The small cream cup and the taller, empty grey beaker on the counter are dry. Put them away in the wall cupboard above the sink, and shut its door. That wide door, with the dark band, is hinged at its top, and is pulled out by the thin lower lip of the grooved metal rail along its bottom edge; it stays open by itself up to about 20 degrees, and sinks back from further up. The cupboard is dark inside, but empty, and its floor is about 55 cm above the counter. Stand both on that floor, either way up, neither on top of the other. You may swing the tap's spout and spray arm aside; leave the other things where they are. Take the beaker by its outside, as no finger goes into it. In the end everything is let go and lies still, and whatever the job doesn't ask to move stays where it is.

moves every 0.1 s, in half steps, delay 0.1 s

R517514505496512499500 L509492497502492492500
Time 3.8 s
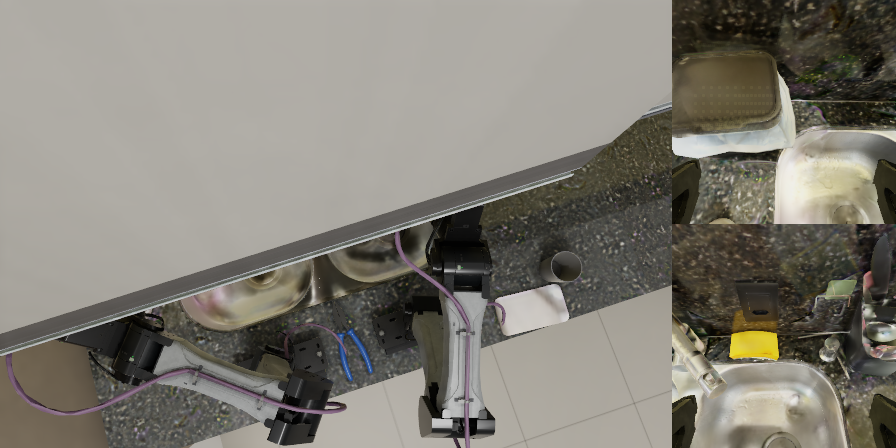C579 R534729323475554580596501528090 L406733280474557578595499532090

R537530509495524496500 L521484492502484486500
R576562517490550493500 L545466482507466471486
R610582523489570488500 L567450472511450457486
R640590521492588485500 L585432467520436448482
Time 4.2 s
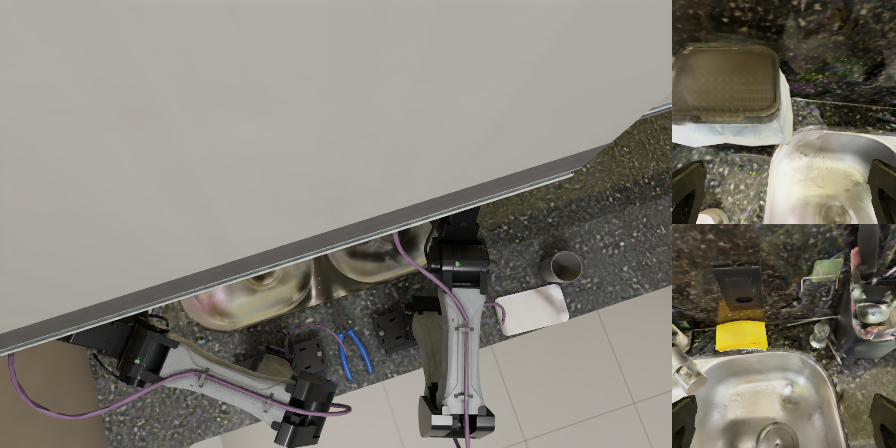C579 R541739323490561578599500513090 L410731278470558576590490543077

R656588518496600480500 L589422462526428443489
R660582509503604476500 L590416456533424439482
R663574499508606473500 L590416452539422439487
R662566482516608469500 L591412448548428439480
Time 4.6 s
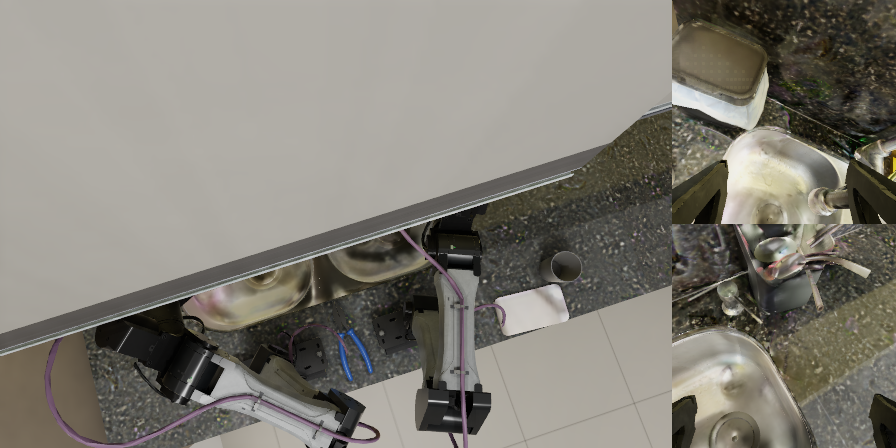C579 R559757324526567569596490474090 L423719275461555574571467562058

R659556473521608465500 L591406446556432440486
R647548455527606460500 L589390441566444440478
R643540443532606457500 L592378438574454443484
R630530422539604453500 L582376441579468440483
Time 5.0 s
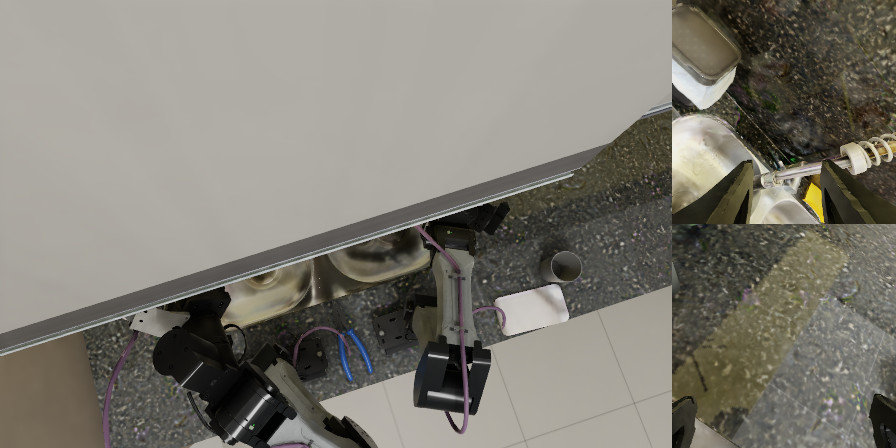C579 R583776317569559541565474428090 L442698267453539579540430559027

R621524411544602451500 L582378450579486438491
R603516393548600445500 L570384461575500437500
R591510385551598442500 L553386464572506436500
R571498388552588445500 L514400481557496442500
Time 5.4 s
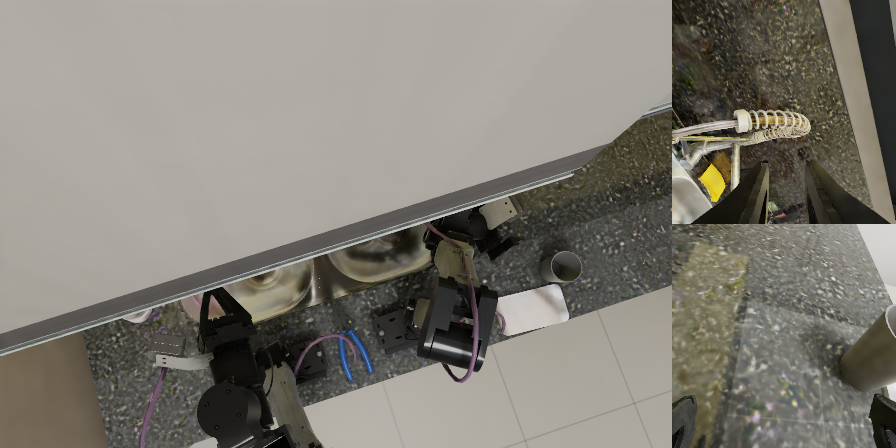C579 R599787301591540506519472406090 L457679262467519593519405526018

R557488394554580445500 L502410507549500450500
R539476420548560452500 L488434532531498467500
R525476439539546460500 L480456546516496480500
R513474464528530471500 L480458538515494492500
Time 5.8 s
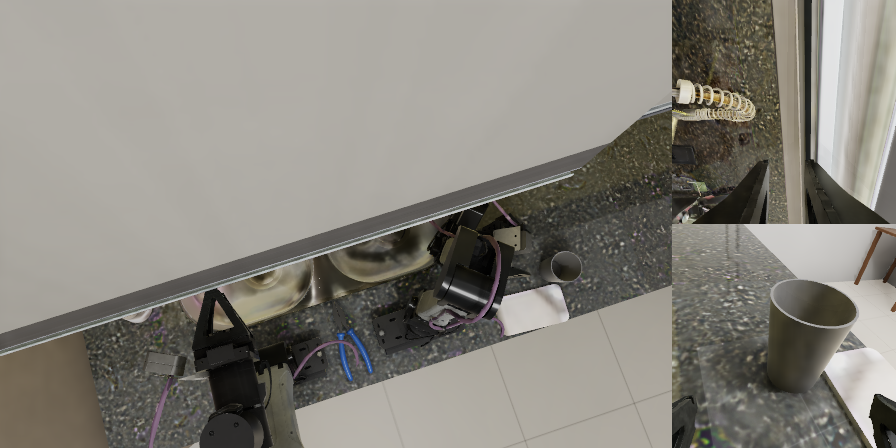C579 R606790288595525483486486402090 L458672262471512595500401513018

R508476480519520479500 L489452522517498499500
R504482487510512486500 L496444507524498505500
R502488488505510491500 L497442503524500505500
R500490487502508492500 L497442503523500507500
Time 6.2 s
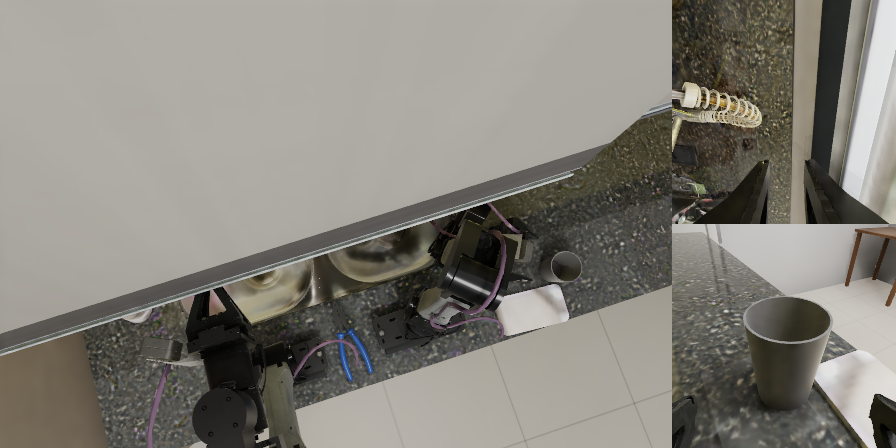C579 R608787286596519478479497402090 L457674266470517594495401516018

R500492487500508494500 L497442503523498507500
R499494489497506495500 L495442503523496507500
R500498492 L497444503523498507500
R499500496 L501444504523502507500
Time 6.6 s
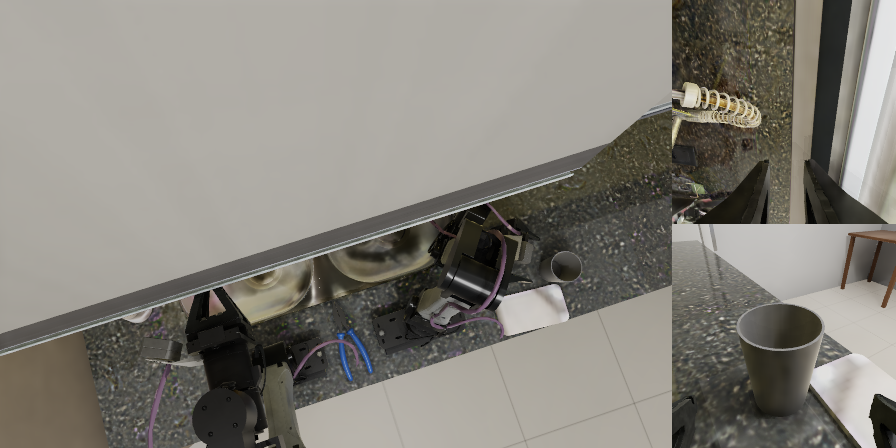C579 R608786284596516475475499403090 L456674266469517594494401516017

L499444504522502509500
L497446503523500507500
L497446503523498507500
L497446503523498507500
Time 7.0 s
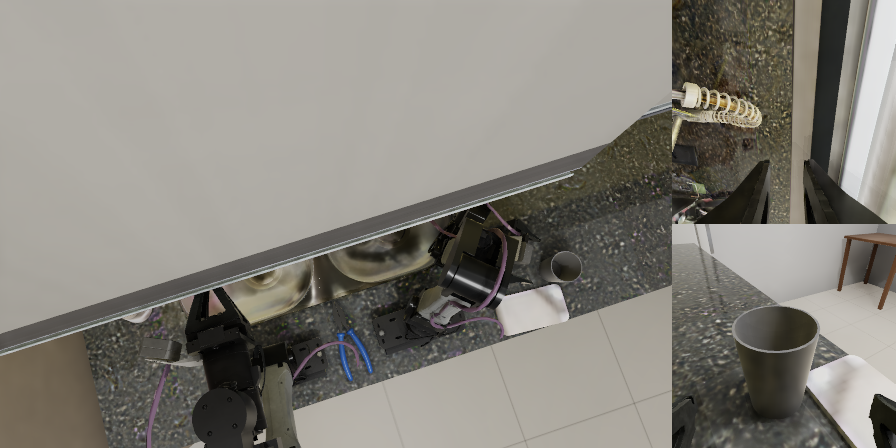C579 R608786284595516475475499403090 L456674266470517594495401516017

L501446504521500506500
L501448504521502506500
L501448504521502506500
L499448504523500507500
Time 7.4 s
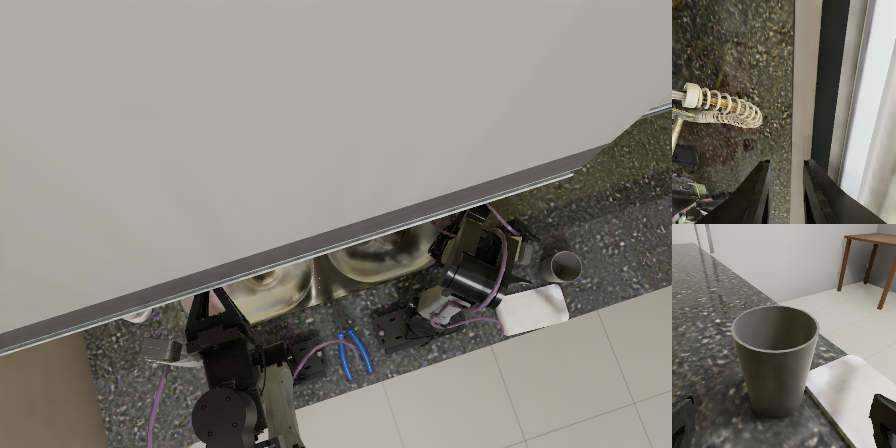C579 R608786284595516475475499403090 L456674265469518594495402517017

L497448503523498507500
L499448504523500507500
L501448504523500507500
L501448504523502507500
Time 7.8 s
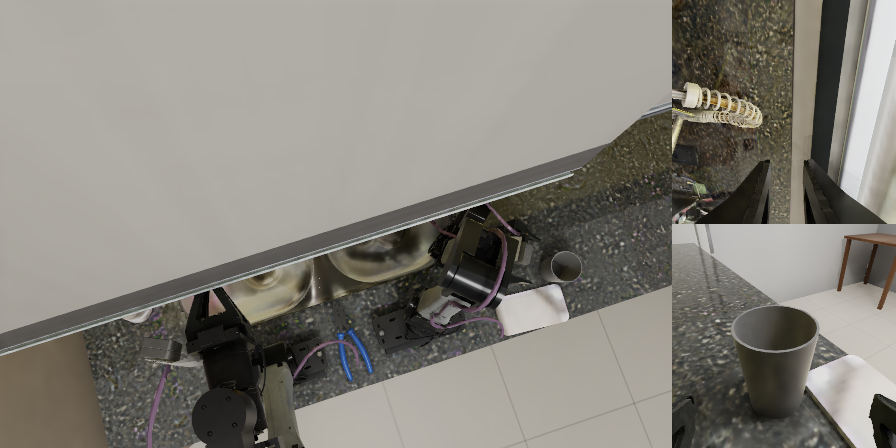C579 R608786284595516475475499403090 L456674265469518594495402517017

L499448504522500509500
L500500500500500500500
hold
hold
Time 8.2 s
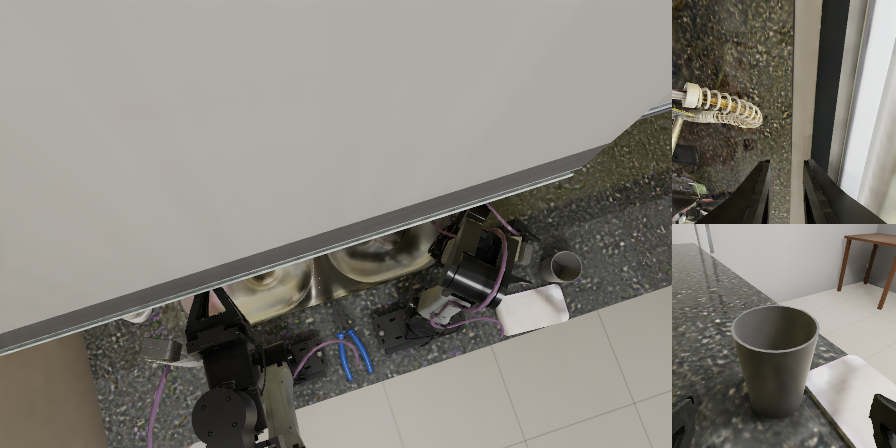C579 R608786284595516475475498403090 L457674265469518593495402517017

hold
hold
R522506504498506501500 L507500483
R541512508497512503500 L515502465
R565522505499522502500 L519498451504502501500
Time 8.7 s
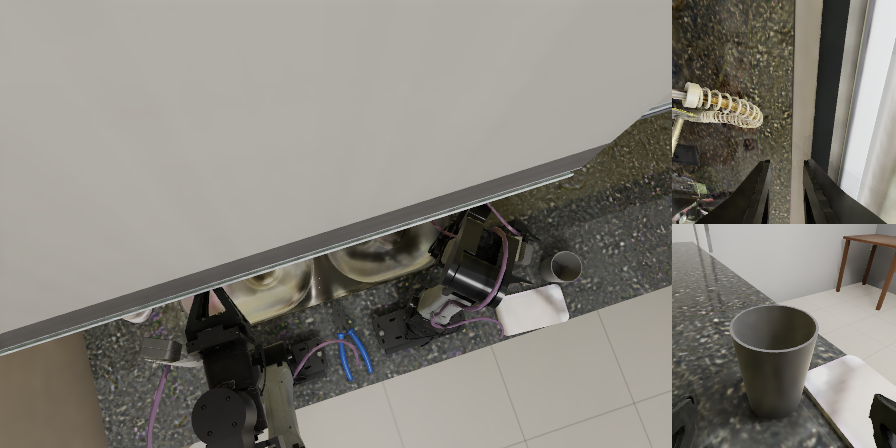C579 R609787283595516473473496404090 L457674265469518593495402517017

R574520505504522499500 L522496442
R560518503504518499500 L519500445
R548514500504514499500 L513494458504500501500
R542510500505510497500 L510488467
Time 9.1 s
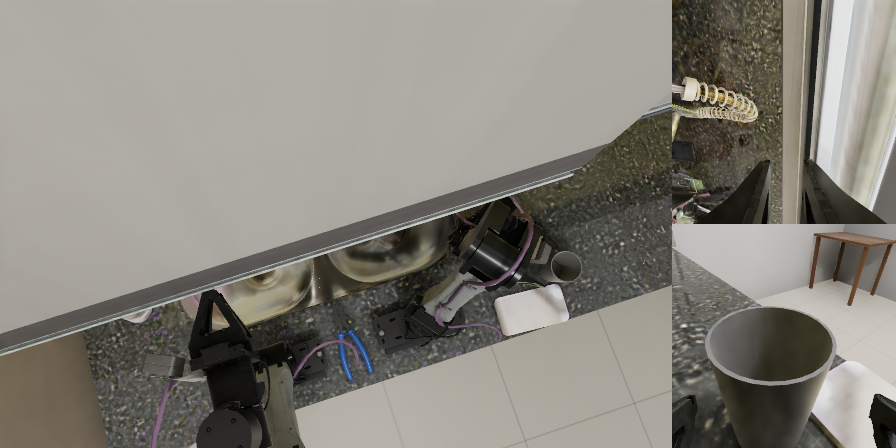C579 R619791282590516460460494408090 L458672261470515594495401515017

R540512498505510497500 L507482471505498504500
R537512496504508499500 L503508484
R531506501507506498500 L495564509471500491500
R528502504507502498500 L491592524458500487500
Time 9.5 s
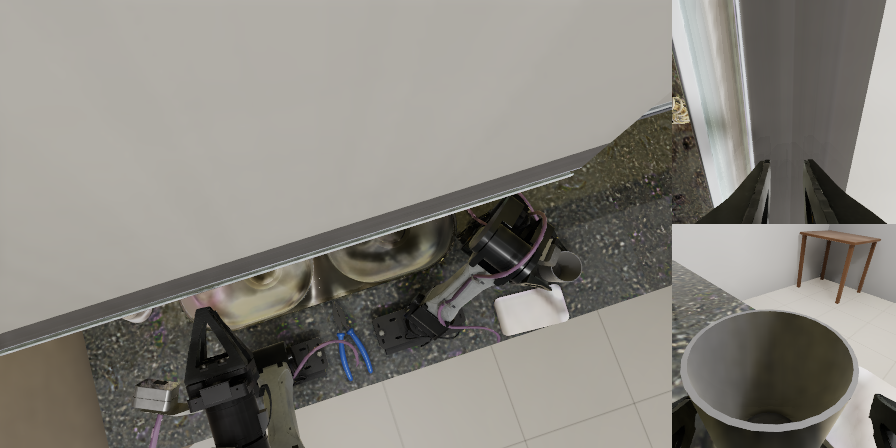C579 R624793280587516454454494411090 L461654255470490595503400491017

R524504503505502497500 L490600526456500487500
R523504501505502497500 L491604522454500486500
R523502501507504496500 L492606519456500487500
R523500501508504494500 L493608517454498486500
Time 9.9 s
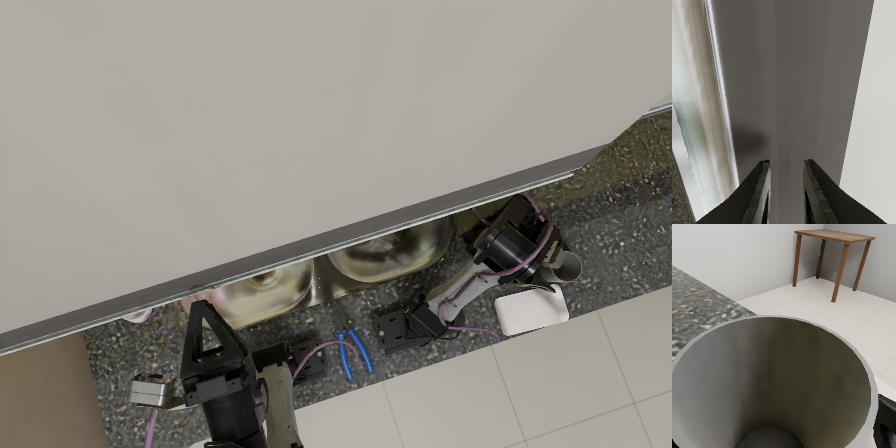C579 R626794278586516451452494413090 L460652257470489595503401489017

R520500504508502494500 L493610515454498486500
R515502507506500495500 L493612515454498486500
R510500509505498497500 L493612515454500486500
R510498509505498497500 L495614515452500486500
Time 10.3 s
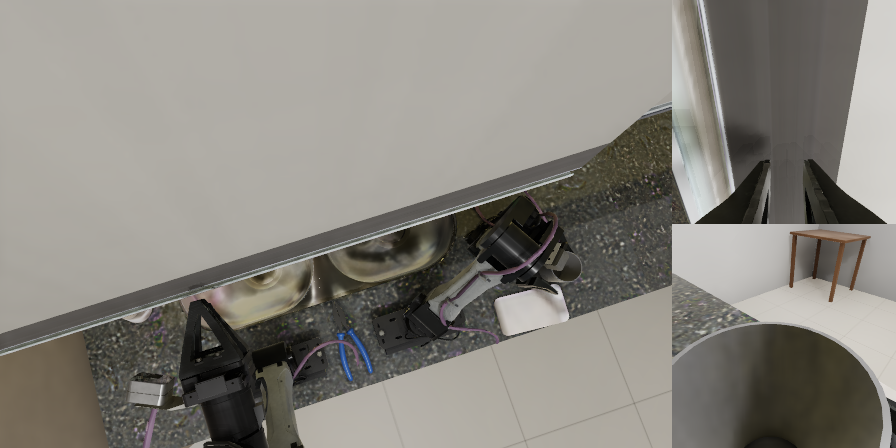C579 R628795277585516450450496413090 L460652257470488595503401489017

R510498509505498497500 L495616515452500486500
R510498509505498497500 L496614513452500486500
R508500509 L497606510456500487500
R505500504 L500590500462500488500
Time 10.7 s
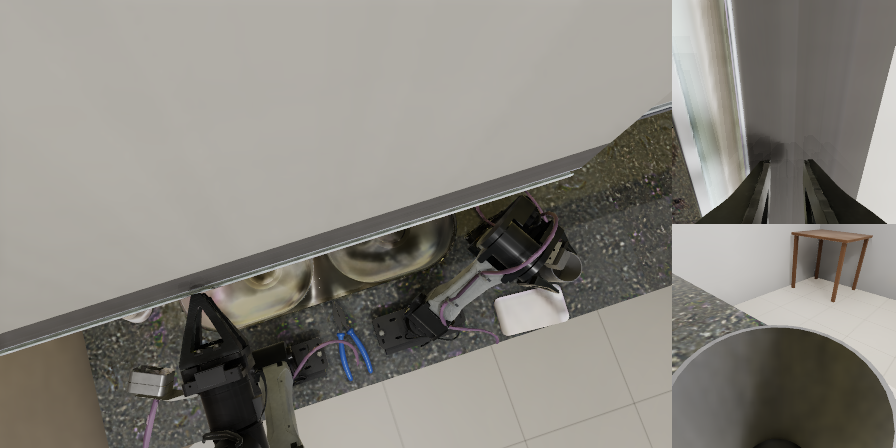C579 R629794279586516451451498413090 L459656259469495595501400495017

L501576496467500490500
L502566494473500492500
L502554494477500493500
L502546494481500494500
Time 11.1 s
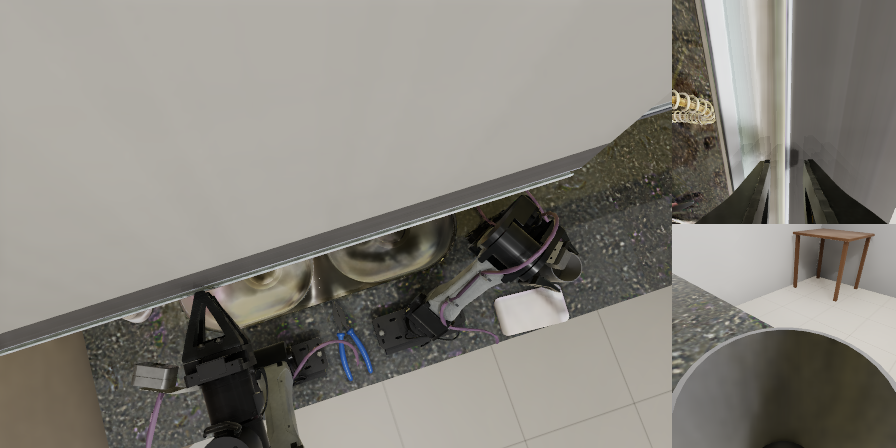C579 R629794279586516451451498413090 L459661260469502595499400502017

L502534492484500497500
L502524492490500499500
L502514494
L502504494
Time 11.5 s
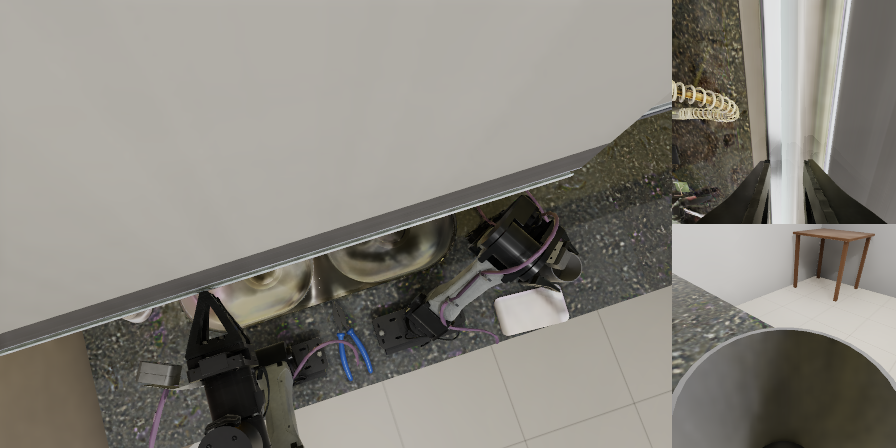C579 R629794279586516452451498413090 L459666259470510595497400509017

hold
hold
hold
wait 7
R500502500500500500460 L496500505501500498507
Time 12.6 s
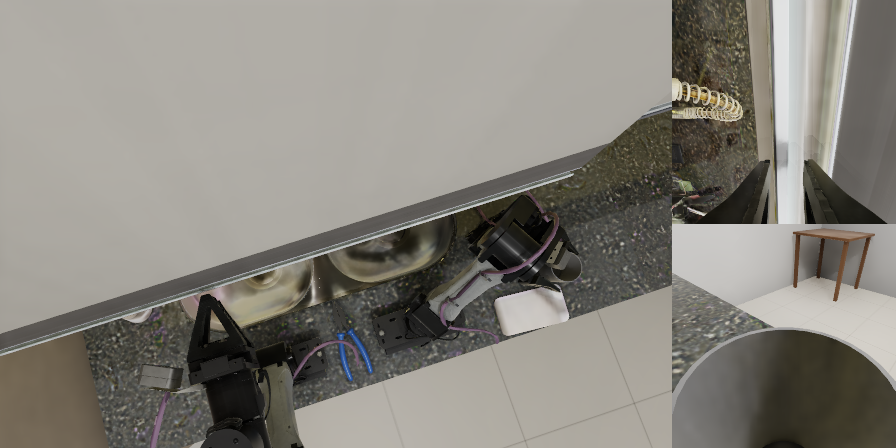C579 R629794279586516452451498413090 L459666259470510595497401510017

R500502500500500500460 L495502511501500498507
R500500500500500500467 L493502515
R500500500500500500477 L491502516
R500500500500500500477 L491498516
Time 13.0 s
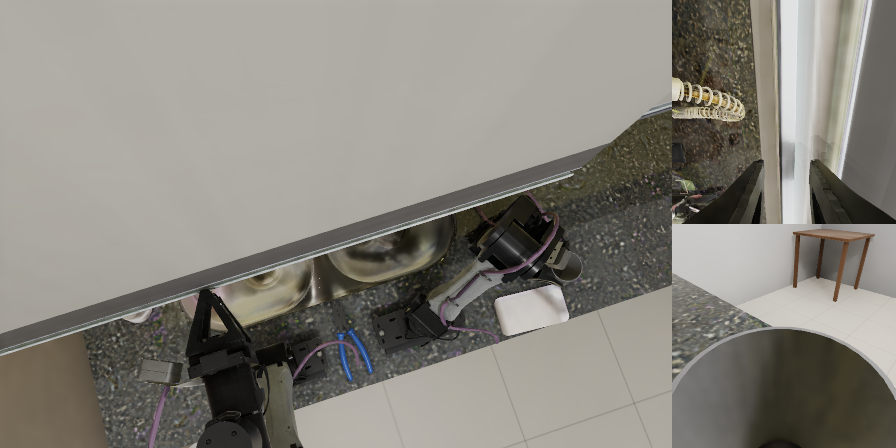C579 R629794279586516451451498413062 L459667260470511595497401511023

R500500500500500500477 L490496518
L492494512
L492494514
L493496517
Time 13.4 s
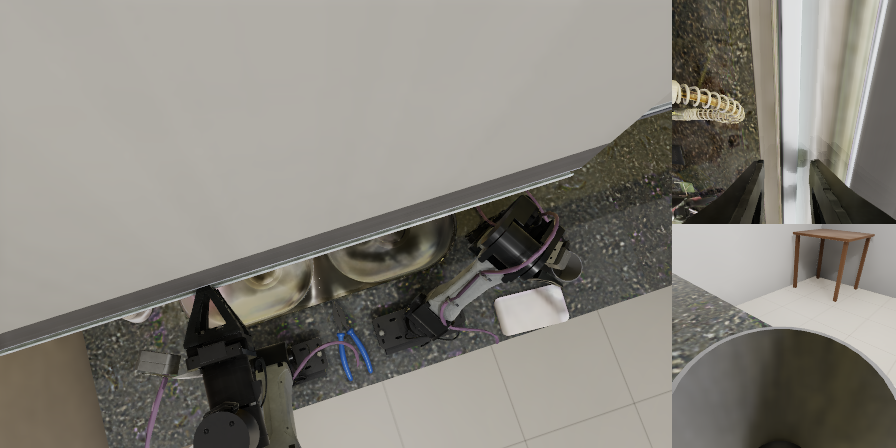C579 R629794279586516451451498413062 L458668262470511595497401511023

L493496515
L493496515501498498491
L495496515501500498491
L495498515501500498481
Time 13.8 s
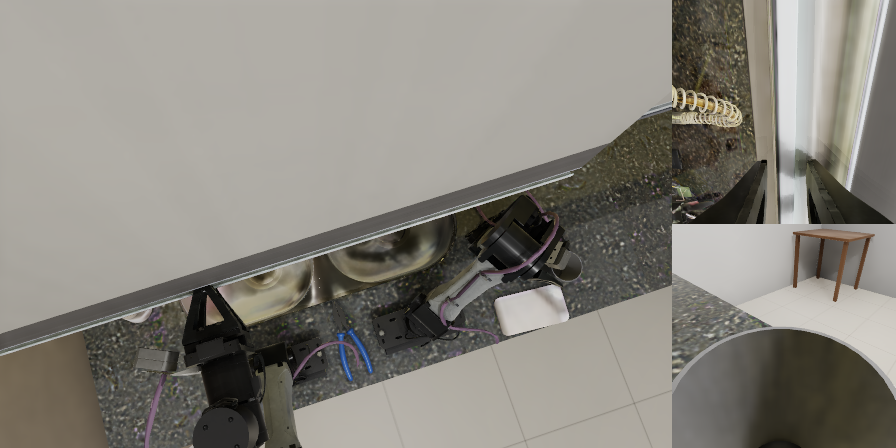C579 R629794279586516451451498413062 L457667263469510595498401510015

L496500513501500498485
L496498513501500498493
L496498513501500498493
L496498513501500498493
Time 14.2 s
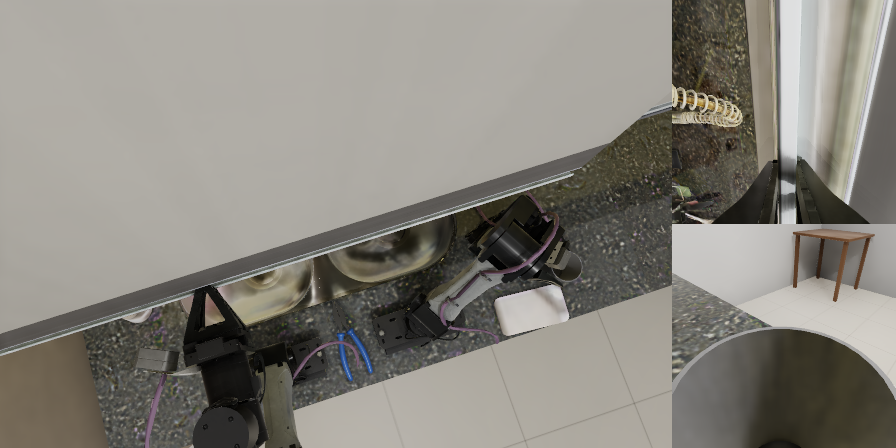C579 R629794279586516451451498413062 L457668263469510595497401510008

L496498513
L496498513
L496498513
L496498513
L496498513
L496498513
L496498513
L496498513
L496498513
L496498513
L496498513
L496498513
L496498513
L496498513500500500514
L495498515
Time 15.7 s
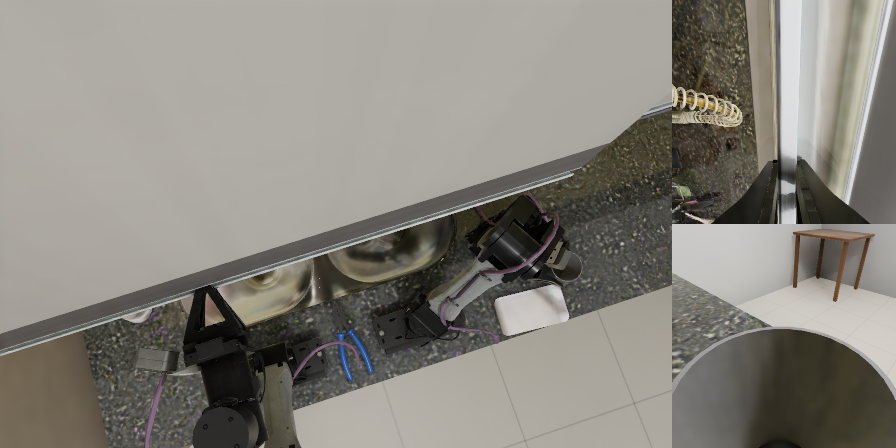C579 R629794279586516451451498413062 L457668263469510595497401510009

L495498515
L497500511498498499490
L497502510499498498480
L497506510496500499483
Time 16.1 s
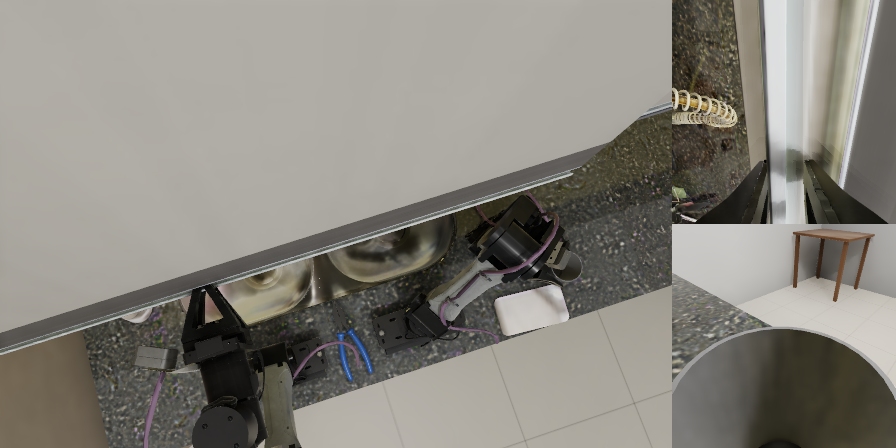C579 R629794279586516451451498413062 L457668264469510594497401510008

L501496511500502500493
L497498510500500500493
L500496508500500500493
L500496506
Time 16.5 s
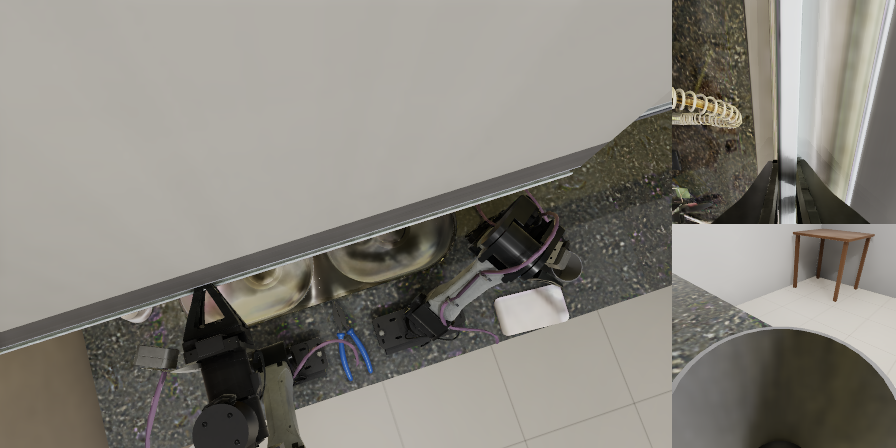C579 R629794279586516451451498413062 L457668264468510594497401510008

L501496504
L524470434517502505493
L545446365533502510493
L557444323533502510493
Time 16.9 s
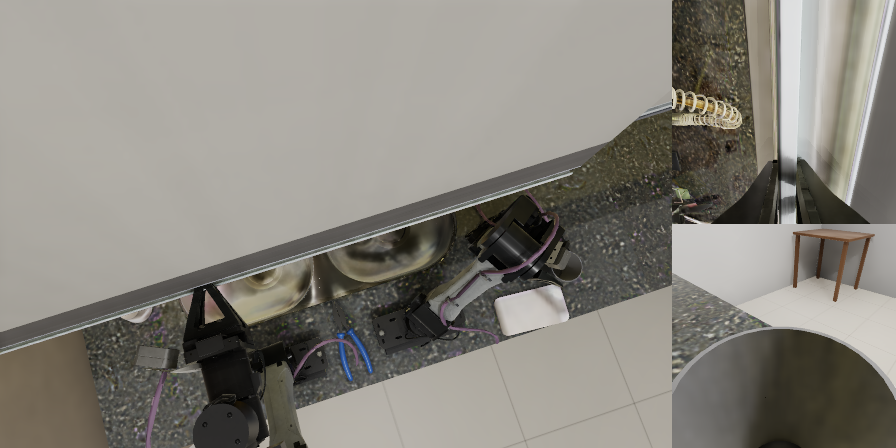C579 R629794279586516451451498413062 L457668264468511594497401510008

L570442283533500510493
L585440239542500513493
L595436205556500517493
L602428188579500524493
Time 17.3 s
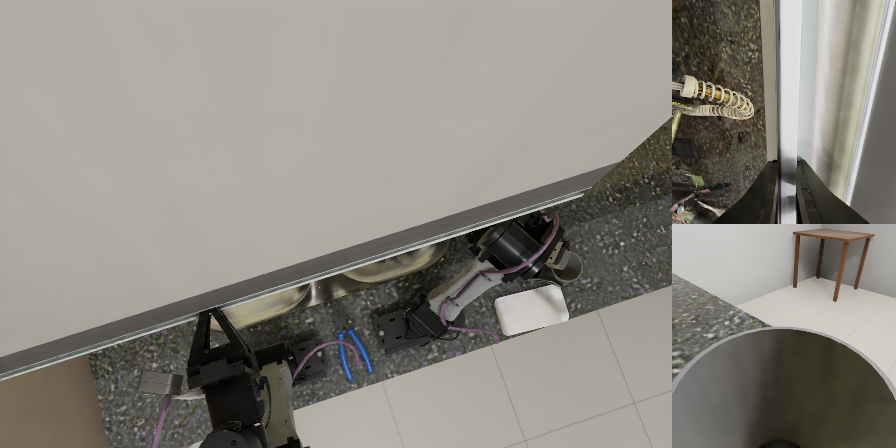C579 R629794279586516451451498413062 L460666254469517594495401516008

L606424183595500531493
L602424195605500534492
L603426193610500535491
L600430202610500535490
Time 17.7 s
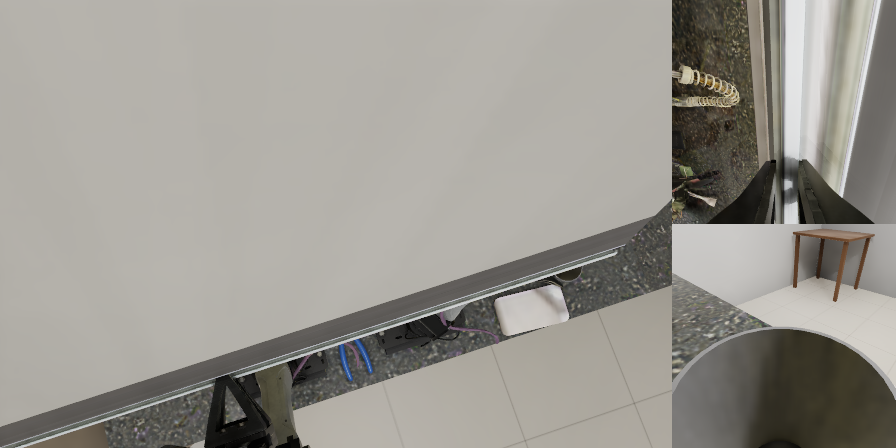C579 R629794279586516451451498413062 L466661235469504595499400504011

L598434208609500535490
L561454324568500523490
L526472435529500509490
L508486486511500503490
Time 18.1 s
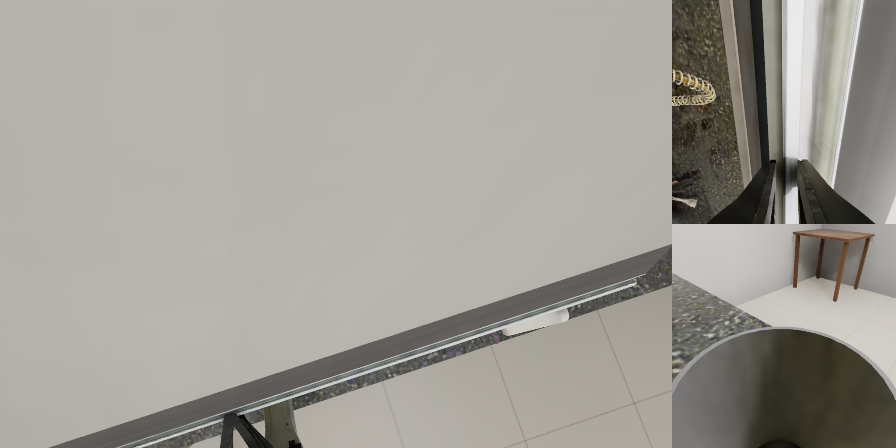C579 R629794279586516451451498413062 L469658226469491595503400492011

L500494513500500500490
L501492511
L503490505
L504490501
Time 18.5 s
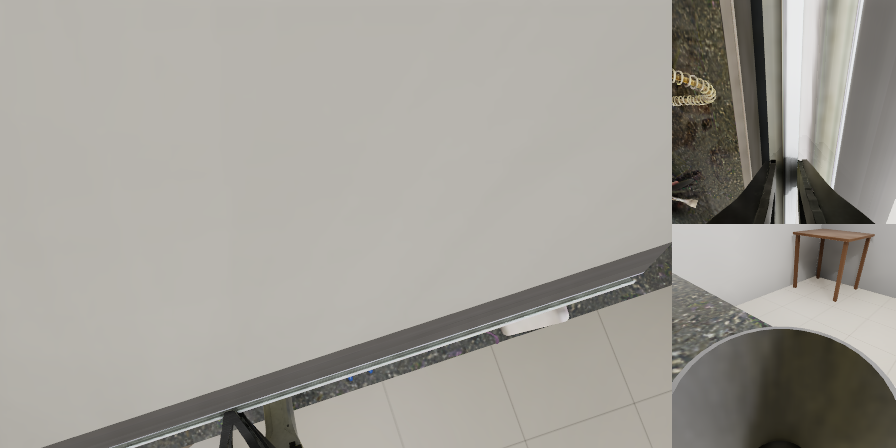C579 R629794279586516451451498413062 L469658226469492595502400493011

L504488499
L504488501
L504488499
L504488499
L502490499
L502490499
L502490499
L502490499
L502490499
L502490501
R500478500 L502490499
R500458500 L502490499
R493404508511498491490 L503490497
R487360515523494480490 L503490497
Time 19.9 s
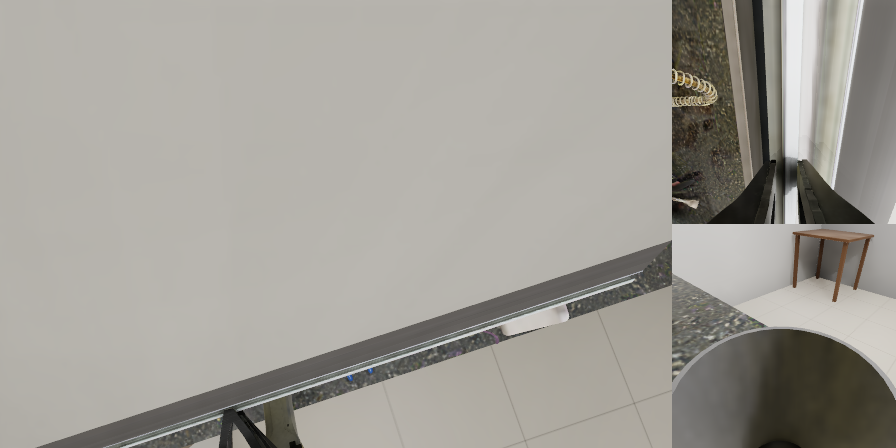C579 R629791279586516451451498413062 L469658227469493595502400493011

R476332524542488465490 L502490499
R463330533551484455490 L502490499
R453340538561478451490 L502490499
R452340536567476449490 L503490497
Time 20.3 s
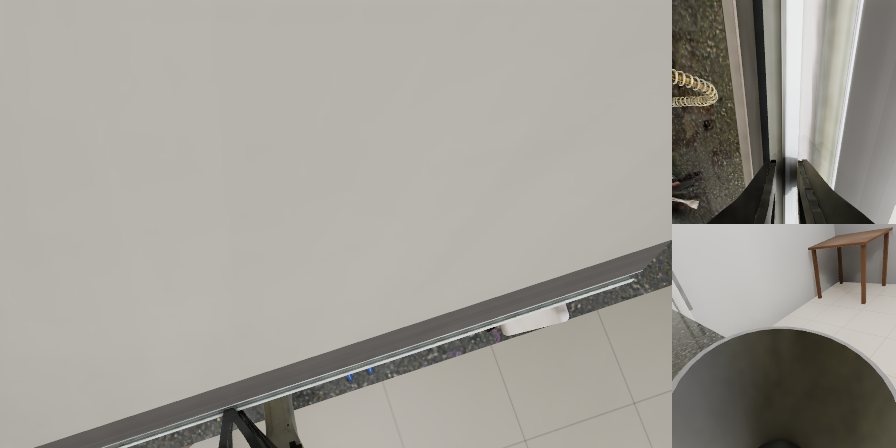C579 R625762284592507462461532414062 L469658227469493595502400493011

R447338530574472447490 L503490497
R446336528577468446490 L503490497
R438340525576460448490 L503490497
R434338524574456449490 L503490497
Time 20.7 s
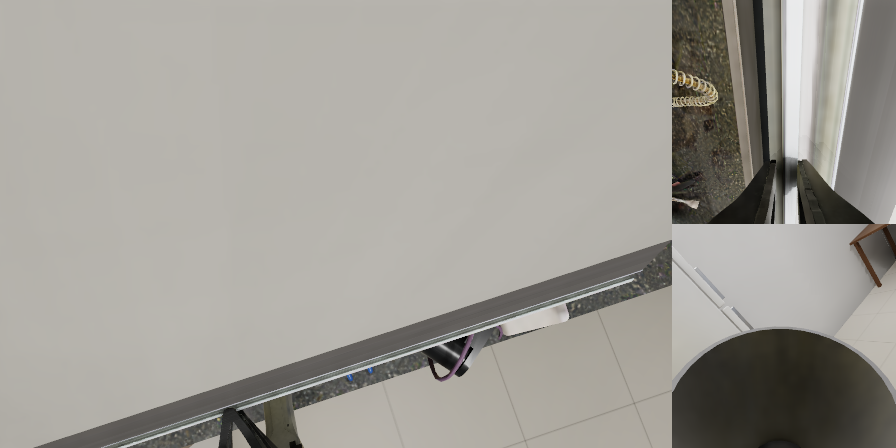C579 R618740287596496473483566427062 L469658227469493595502400493011

R427334520572448449490 L503490497
R421332518569446445490 L503490497
R414326516563440442490 L503490497
R406320513560438439490 L503490497
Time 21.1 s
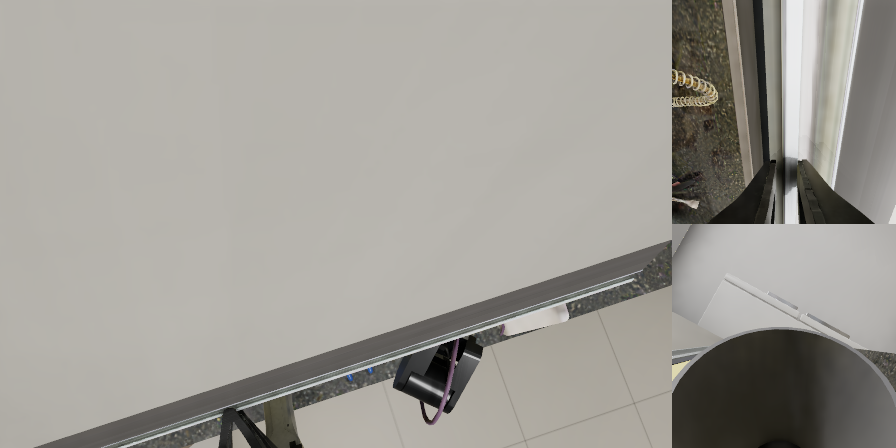C579 R607718289597479490515589458062 L469658227469493595502400493011

R394308504557436436490 L503490497
R384302496554436431490 L503490497
R381312491544440430490 L503490497
R380324491536446429490 L502492501
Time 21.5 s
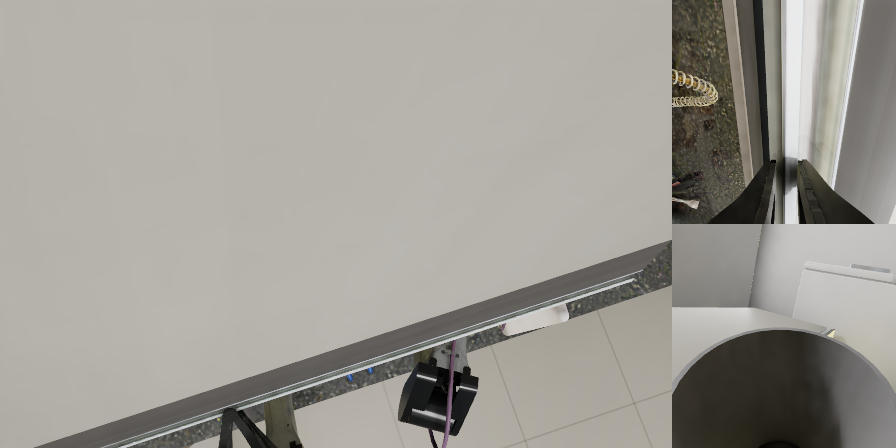C579 R593693290588453508547588497062 L469658227469493595502400493011

R381340493523454432490 L502492499
R382350496516460434490 L502492499
R389364502504470437490 L502492499
R395374508498478439490 L502492501
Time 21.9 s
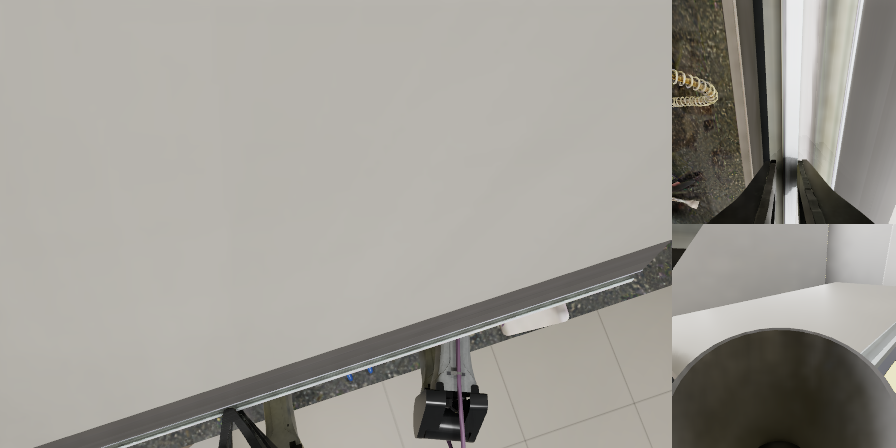C579 R577671288568429517566570526062 L469658227469493595502400493011

R403388525486488442490 L502492501
R408398543475496444490 L502492499
R419406561461506449490 L502492499
R427410570452516450490 L503490497
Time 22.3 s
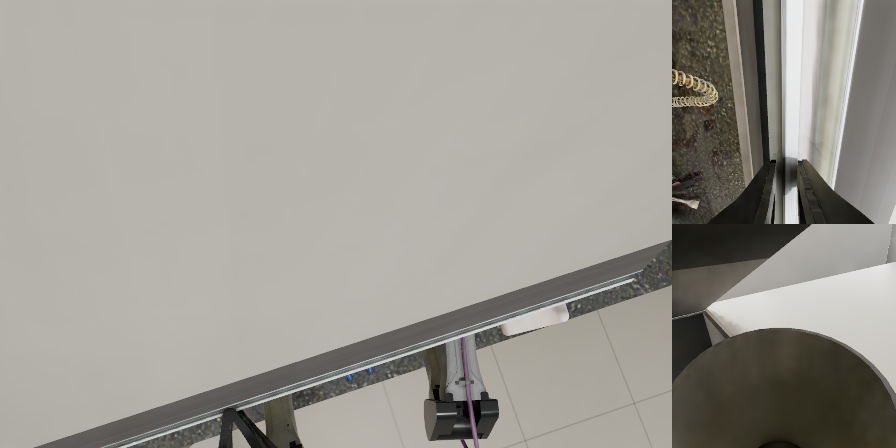C579 R565654288549415520579553531062 L469658227469493595502400493011

R436414575447520455490 L503490497
R438418580444522456490 L502492499
R441430591441518459490 L500492500
R443442600441514461490 L501492498
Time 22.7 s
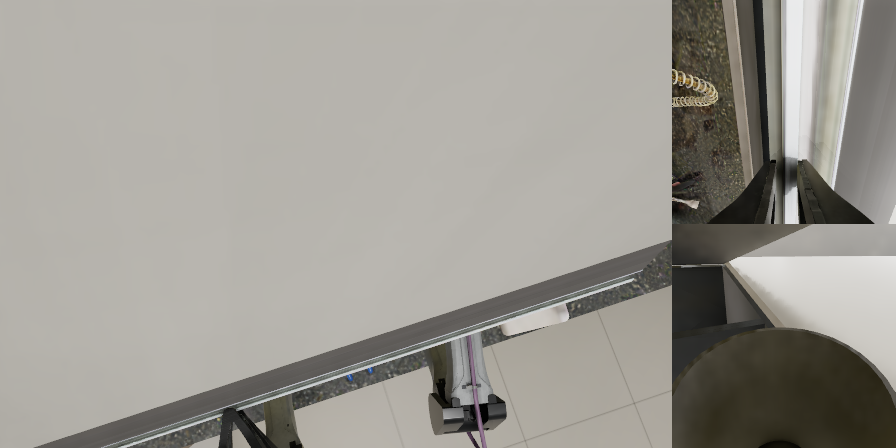C579 R558639295538413531589544515062 L469658227469493595502400493011

R446456603440508465490 L501490496
R449466601440504469490 L501490496
R451478594442500472490 L501490498
R453486588443498474490 L500492500
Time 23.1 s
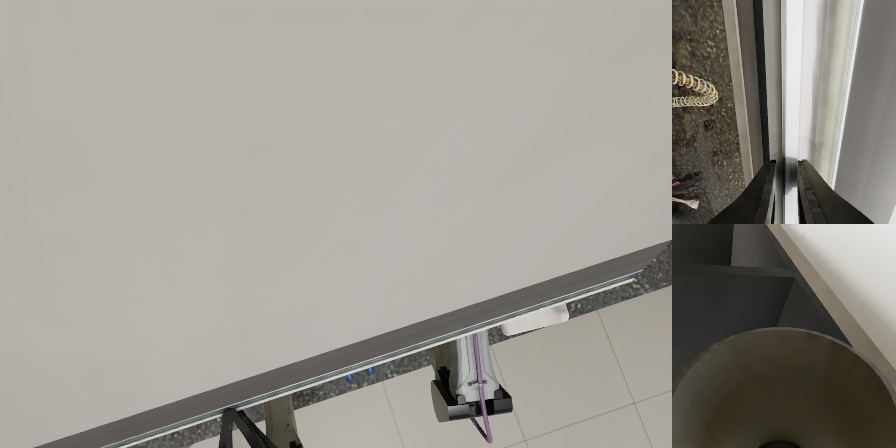C579 R553630309530419550594534500062 L469658227469493595502400493011

R455498589442494476490 L500492500
R453504588442492476490 L501490498
R452510584442490478490 L501490496
R449516585440490478490 L501490498
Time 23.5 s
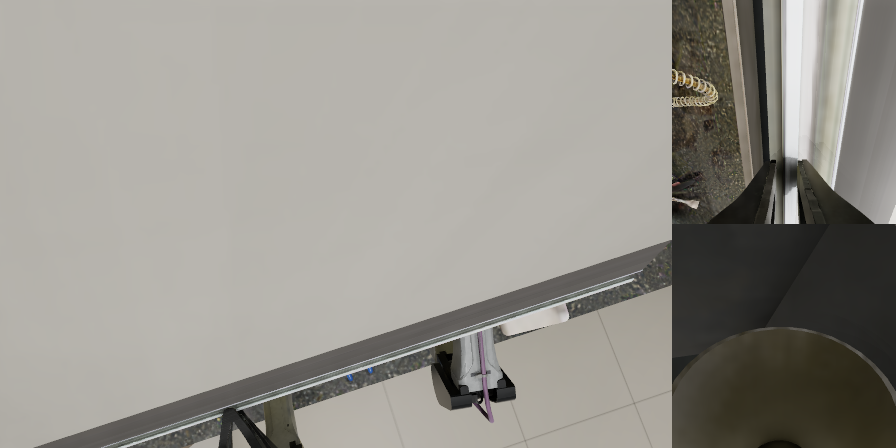C579 R547628326522435572597524492062 L469658227469493595502400493011

R446532588435488478490 L500492500
R446546590432486477490 L500492500
R445560579430484477490 L500492500
R444570569429482479490 L501492498
